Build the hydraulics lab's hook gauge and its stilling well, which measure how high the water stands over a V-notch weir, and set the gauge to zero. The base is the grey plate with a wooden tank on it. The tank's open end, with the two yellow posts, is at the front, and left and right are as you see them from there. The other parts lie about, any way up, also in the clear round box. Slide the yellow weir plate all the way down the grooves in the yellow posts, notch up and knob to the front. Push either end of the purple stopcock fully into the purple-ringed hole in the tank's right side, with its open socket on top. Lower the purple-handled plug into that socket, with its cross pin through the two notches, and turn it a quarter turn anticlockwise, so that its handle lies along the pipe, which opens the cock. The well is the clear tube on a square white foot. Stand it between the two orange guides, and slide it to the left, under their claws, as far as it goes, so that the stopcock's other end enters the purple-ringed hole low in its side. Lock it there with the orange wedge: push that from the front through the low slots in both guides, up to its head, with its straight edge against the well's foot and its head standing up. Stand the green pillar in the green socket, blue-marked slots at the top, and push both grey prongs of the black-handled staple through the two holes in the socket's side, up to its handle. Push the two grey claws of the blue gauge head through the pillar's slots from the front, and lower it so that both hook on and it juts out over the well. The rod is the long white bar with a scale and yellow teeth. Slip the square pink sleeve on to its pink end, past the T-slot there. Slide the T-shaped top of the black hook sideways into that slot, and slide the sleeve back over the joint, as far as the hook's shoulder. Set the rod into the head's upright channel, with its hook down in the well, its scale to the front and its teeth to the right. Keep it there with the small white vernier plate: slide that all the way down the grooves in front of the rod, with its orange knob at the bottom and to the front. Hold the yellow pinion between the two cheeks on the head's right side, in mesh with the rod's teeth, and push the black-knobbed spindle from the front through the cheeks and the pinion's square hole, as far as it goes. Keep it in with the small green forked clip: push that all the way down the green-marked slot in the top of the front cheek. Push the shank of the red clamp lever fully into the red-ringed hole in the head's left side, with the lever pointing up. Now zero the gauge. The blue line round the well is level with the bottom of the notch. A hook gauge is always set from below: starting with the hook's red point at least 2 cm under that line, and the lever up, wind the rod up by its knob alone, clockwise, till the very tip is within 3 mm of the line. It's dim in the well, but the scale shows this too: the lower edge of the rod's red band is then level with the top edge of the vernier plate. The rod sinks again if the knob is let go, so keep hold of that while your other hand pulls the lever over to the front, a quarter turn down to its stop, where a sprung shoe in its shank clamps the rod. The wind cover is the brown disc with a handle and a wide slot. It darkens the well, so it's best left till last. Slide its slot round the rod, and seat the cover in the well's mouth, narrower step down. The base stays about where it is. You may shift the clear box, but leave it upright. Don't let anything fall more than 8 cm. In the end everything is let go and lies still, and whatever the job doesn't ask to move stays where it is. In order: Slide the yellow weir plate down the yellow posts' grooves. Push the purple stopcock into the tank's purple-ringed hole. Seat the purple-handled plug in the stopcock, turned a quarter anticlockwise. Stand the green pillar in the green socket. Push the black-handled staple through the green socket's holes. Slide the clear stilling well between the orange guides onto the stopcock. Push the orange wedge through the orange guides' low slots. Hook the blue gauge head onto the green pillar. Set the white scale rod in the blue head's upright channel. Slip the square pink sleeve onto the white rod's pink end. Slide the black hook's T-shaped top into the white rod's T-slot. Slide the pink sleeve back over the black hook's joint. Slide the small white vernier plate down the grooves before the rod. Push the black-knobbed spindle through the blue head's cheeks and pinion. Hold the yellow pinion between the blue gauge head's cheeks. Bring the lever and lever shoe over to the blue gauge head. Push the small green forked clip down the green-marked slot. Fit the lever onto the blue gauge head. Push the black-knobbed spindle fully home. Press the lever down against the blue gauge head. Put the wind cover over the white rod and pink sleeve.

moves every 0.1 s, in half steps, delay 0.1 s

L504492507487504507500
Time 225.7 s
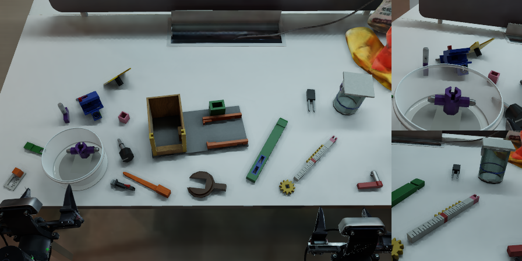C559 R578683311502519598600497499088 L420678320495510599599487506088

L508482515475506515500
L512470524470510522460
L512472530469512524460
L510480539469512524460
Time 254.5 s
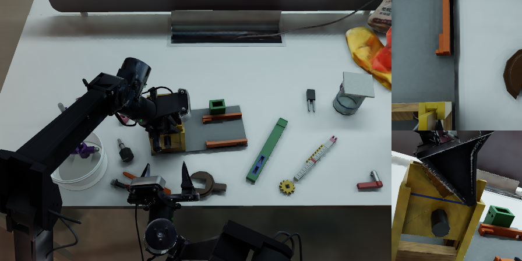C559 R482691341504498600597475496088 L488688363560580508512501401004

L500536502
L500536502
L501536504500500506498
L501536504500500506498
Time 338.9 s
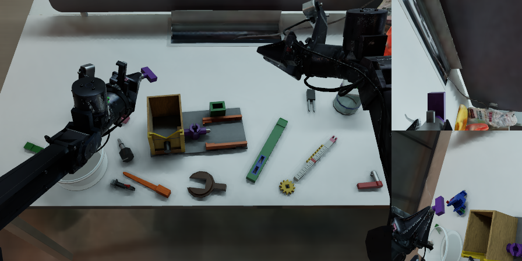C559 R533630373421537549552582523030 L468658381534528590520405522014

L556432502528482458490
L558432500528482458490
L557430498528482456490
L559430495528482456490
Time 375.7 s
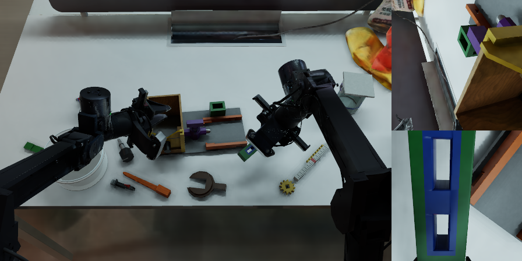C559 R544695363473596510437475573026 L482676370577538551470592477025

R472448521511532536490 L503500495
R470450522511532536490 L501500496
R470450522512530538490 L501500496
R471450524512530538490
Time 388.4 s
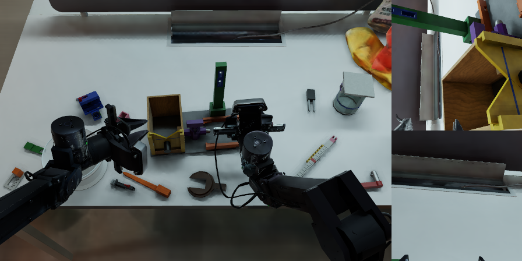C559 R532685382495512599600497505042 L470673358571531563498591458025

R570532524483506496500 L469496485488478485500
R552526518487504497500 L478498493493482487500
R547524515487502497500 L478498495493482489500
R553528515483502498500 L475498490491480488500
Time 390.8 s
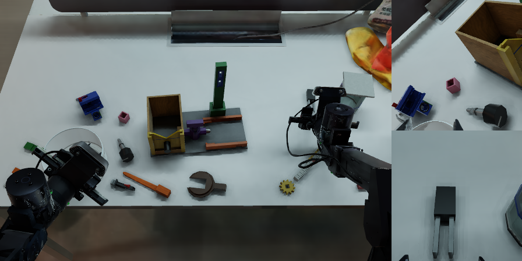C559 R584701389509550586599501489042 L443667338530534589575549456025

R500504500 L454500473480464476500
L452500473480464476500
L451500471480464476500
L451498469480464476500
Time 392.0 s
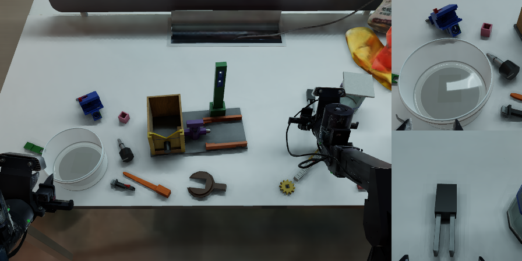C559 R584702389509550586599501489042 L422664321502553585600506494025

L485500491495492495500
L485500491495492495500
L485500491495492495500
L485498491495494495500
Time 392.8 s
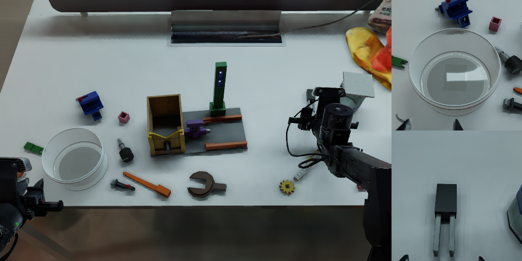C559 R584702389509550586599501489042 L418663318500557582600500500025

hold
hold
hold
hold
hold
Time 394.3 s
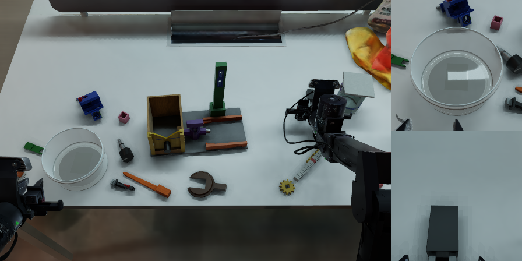C559 R585709401509550586599501489042 L418664318499557582600501500025

R502508514
R501506512
R499506513
R501506512
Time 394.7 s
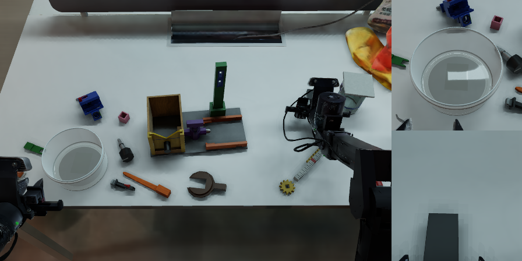C559 R585710403509550586599501488042 L418664318499557582600501500025

R500506508
R499504504
hold
R498500500500500498460
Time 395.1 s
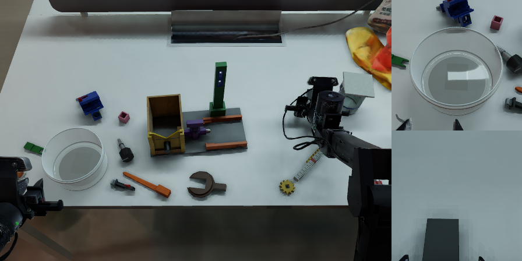C559 R586711405509550586599501488042 L418664318499557582600501500025

R500500500500500498460
R500500500500500498471
R498500500500500500479
R498500500500500500479
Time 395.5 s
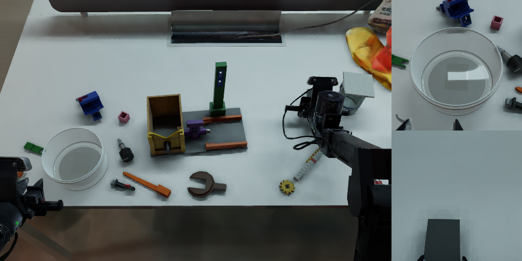C559 R586711405509550586599501489022 L418664318499557582600501500025

R500500500500500500479
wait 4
R499478494
R499458490
R490434476500510500490
R482416470504520501490
R467432461504532501490
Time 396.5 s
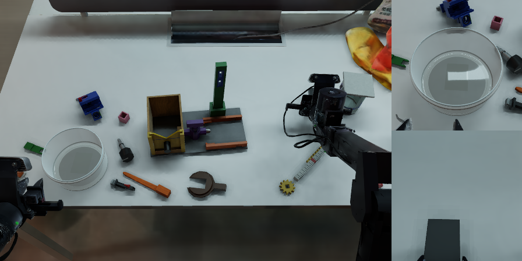C559 R585704402512551585599500486022 L418664318499557582600501500025

R462456456503540503490
R463480452499546502490
R465486451499546504490
R467490453501548504490
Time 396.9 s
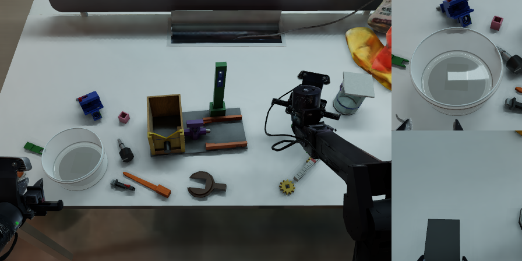C559 R576697394531551580593499464022 L418664318499557582600501500025

R466492455503548503490
R466504455504546501490
R473522457502542501490
R485528465500532500490
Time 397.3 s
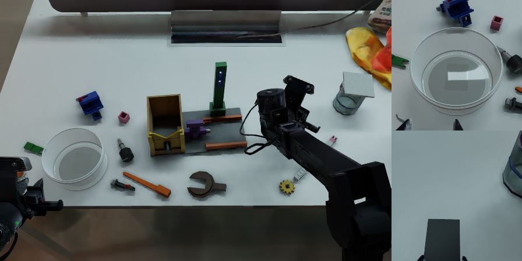C559 R567697387550551570581501442022 L418664318499557582600501500025

R498526478500524500490
R505522488502518500490
R506524492501514498490
R504520493501510498490
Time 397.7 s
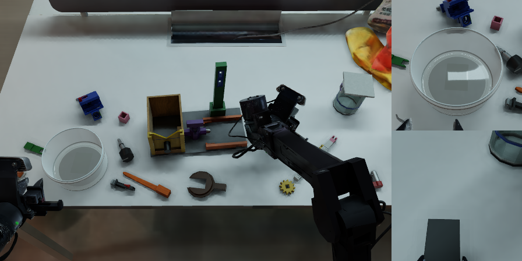C559 R564703384557552563574501433022 L418664318499557582600501500025

R505510495503508497490
R507506496503506497490
R508506498503504497490
R508510498
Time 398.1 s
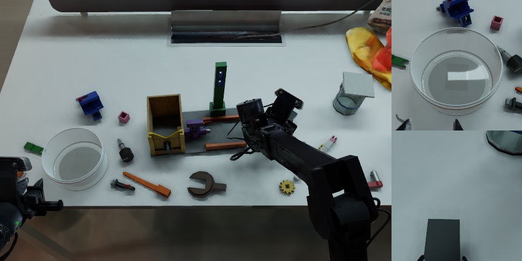C559 R564706383559552562572501431022 L418664318499557582600501500025

R508514498
R508512498
R507506496
R507500496
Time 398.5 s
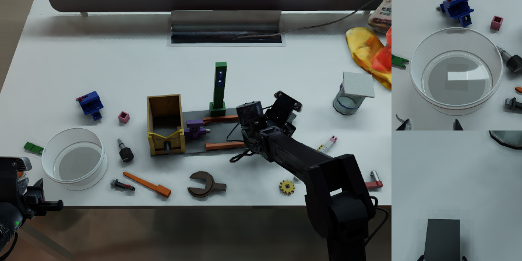C559 R564708383559552562572501431022 L418664318499557582600501500025

R507498496
R507498496
R507498496
R507498496
R508498498
R504498499
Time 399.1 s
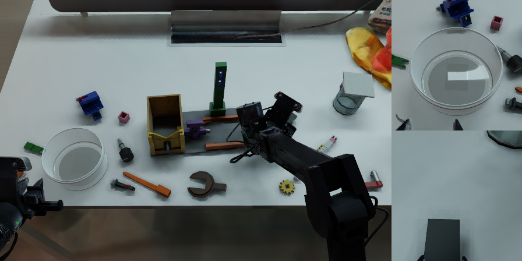C559 R565708383559551562572501431022 L418664318499557582600501500025

hold
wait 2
R502504500
R502508500
R502510500
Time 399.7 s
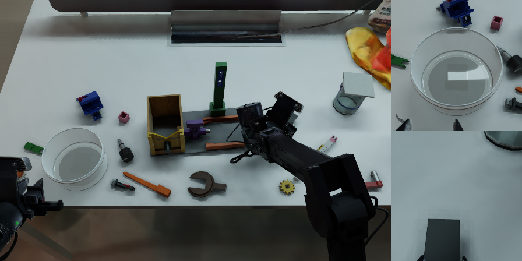C559 R565708383560550562572501430022 L418664318499557582600501500025

R500512500
R500512500
R500512500
R500508500
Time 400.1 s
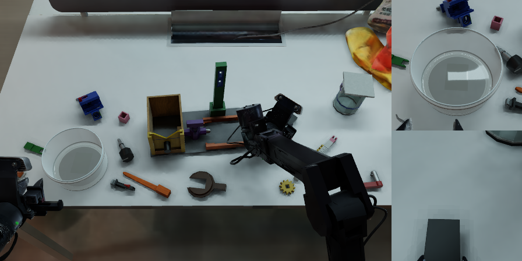C559 R565710383560550562571500430022 L418664318499557582600501500025

R499504502
R499502502500500500514
R498502500500500500512
R498502500499500502510
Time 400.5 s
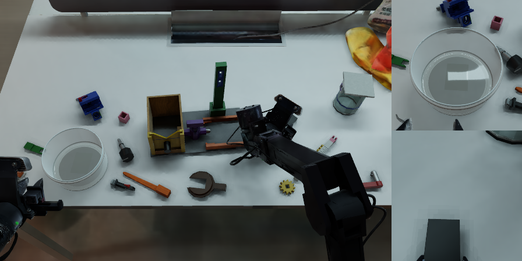C559 R565711383561550562571500430027 L418664318499557582600501500025

hold
hold
hold
hold
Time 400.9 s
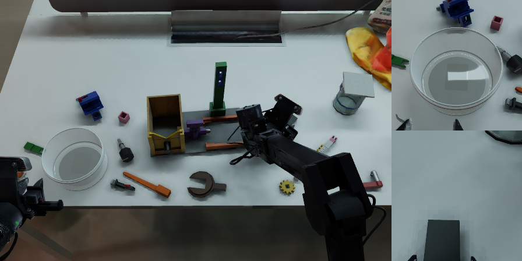C559 R565711383561550561571501430032 L418664318499557582600501500025

hold
hold
hold
R486486487
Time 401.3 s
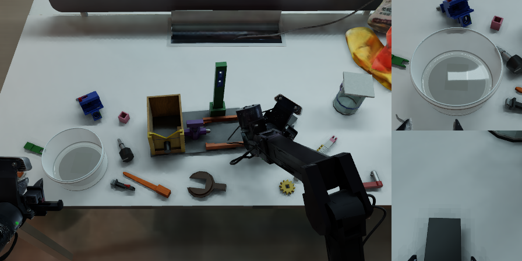C559 R565711383560551561571501430032 L418664318499557582600501500025

R475472475
R464454464500492498515
R461442460500488498515
R481450472497476497509
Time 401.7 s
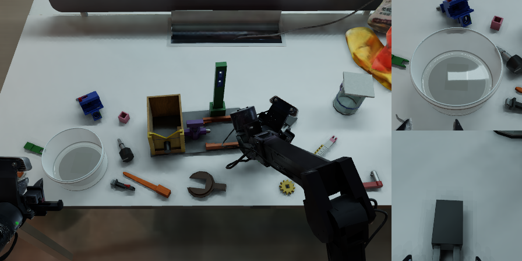C559 R560707378558552563573501432042 L418664318499557582600501500025

R494464483493464496500
R503472497491458498500
R505472505491456498500
R506474507491454498500
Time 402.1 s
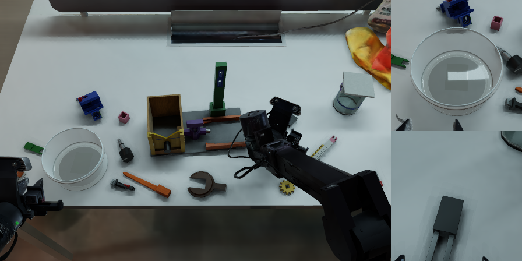C559 R560701375545556570585497448047 L418664318499557582600501500025

R506478507491452498500
R508480506493452498500
R506480507493454498500
R504480507493452498500
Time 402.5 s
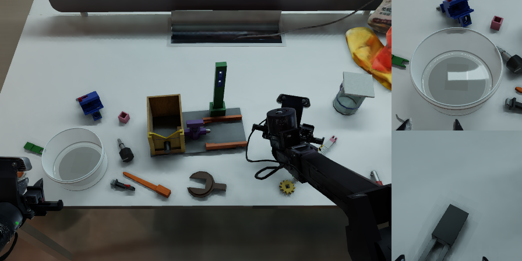C559 R562699375525561575596495473047 L418664318499557582600501500025

R505482505493452498500
R507486502491452498500
R506490500491452496500
R506488500491452496500
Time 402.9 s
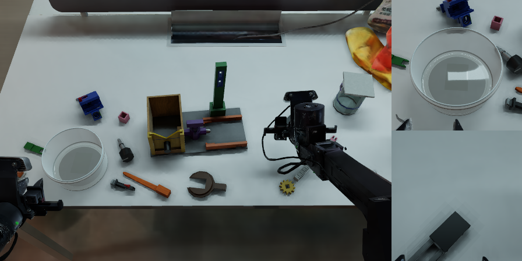C559 R565697376504566575600494500047 L418664318499557582600501500025

R505484503493452498500
R507484502494452500500
R506490500491452498500
R508498498489450499500
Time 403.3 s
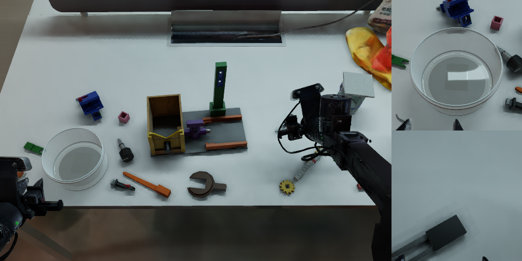C559 R569695377485570570596495526047 L418664318499557582600501500025

R507502494489450499500
R507502494491452498500
R505502495492456500500
R500502494494466501500
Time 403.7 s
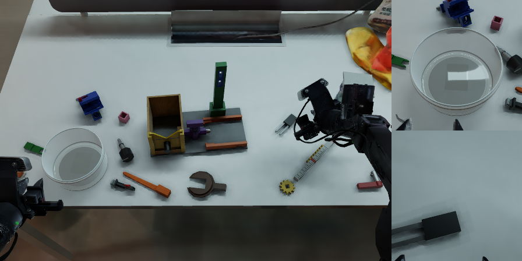C559 R572695378468574559586497551047 L418664318499557582600501500025

R502502493494470501500
R503502495496472501500
R505502495496472501500
R504502493494474501500
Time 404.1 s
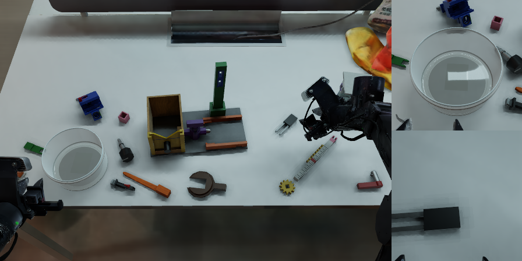C559 R574695378460577550577499564047 L418664318499557582600501500025

R498500492497482503500
R490498492499488504500
R489498497501494504500
R489496499503496503500
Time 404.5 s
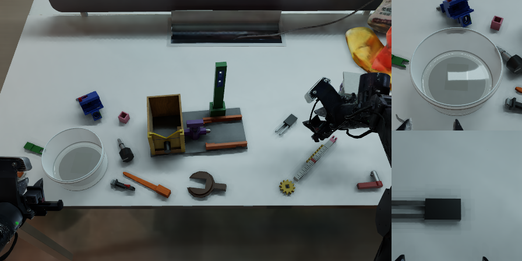C559 R576696377456578545572500570047 L418664318499557582600501500025

R492496500503496503500
R491496498501496504500
R492494500
R494496500
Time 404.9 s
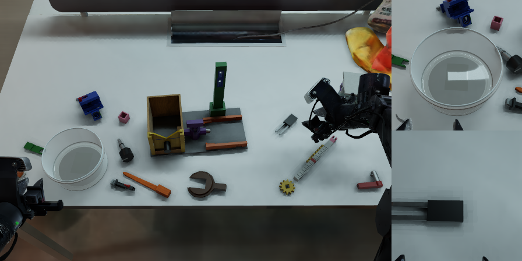C559 R575696377455577545571501570047 L418664318499557582600501500025

hold
hold
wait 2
R489524513
R477542524
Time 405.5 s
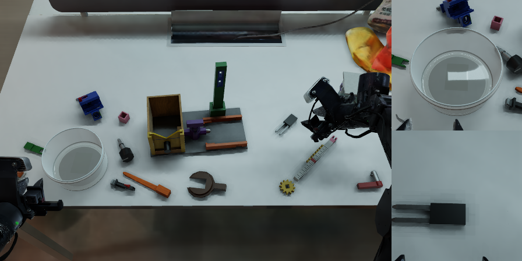C559 R574696377454577545570501571047 L418664318499557582600501500025

R474546527
R482536525
R492526525
R495524522
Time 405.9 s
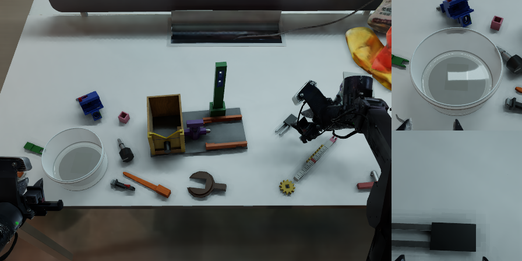C559 R569703381452577543569502572047 L418664318499557582600501500025

R498516515
R499514513
R499512513
R497514513
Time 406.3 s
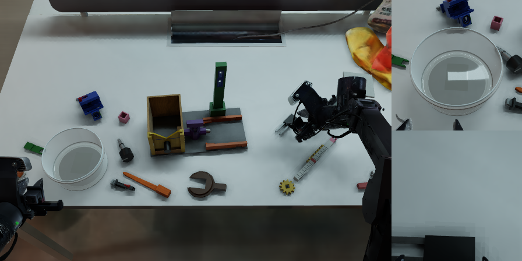C559 R568706383453577544569502572047 L418664318499557582600501500025

R499512511
R499512511
R499514511
R499512511
